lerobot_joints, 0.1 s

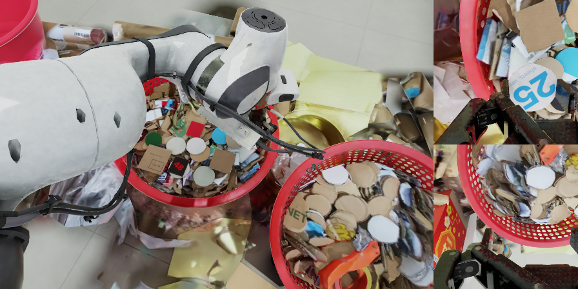R joints -6 -64 -6 -160 0 127 -11, 351 -363 407, 51 1 -86, 1 100 2, 88. L joints -19 9 -6 -113 1 122 -7, 538 65 243, 1 1 -100, 35 94 1, 56. Camera 157 5 876, 46 17 -87, 33 -94 0
{"right_j1.pos": -6.1, "right_j2.pos": -63.6, "right_j3.pos": -5.7, "right_j4.pos": -160.0, "right_j5.pos": -0.1, "right_j6.pos": 126.7, "right_j7.pos": -10.9, "right_grip.pos": 100, "left_j1.pos": -18.5, "left_j2.pos": 8.6, "left_j3.pos": -5.8, "left_j4.pos": -112.9, "left_j5.pos": 1.1, "left_j6.pos": 122.0, "left_j7.pos": -6.8, "left_grip.pos": 64}

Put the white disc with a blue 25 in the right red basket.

{"right_j1.pos": -6.1, "right_j2.pos": -63.6, "right_j3.pos": -5.7, "right_j4.pos": -160.0, "right_j5.pos": -0.1, "right_j6.pos": 126.7, "right_j7.pos": -10.9, "right_grip.pos": 100, "left_j1.pos": -20.6, "left_j2.pos": 6.2, "left_j3.pos": -7.5, "left_j4.pos": -112.6, "left_j5.pos": 0.8, "left_j6.pos": 119.2, "left_j7.pos": -10.4, "left_grip.pos": 54}
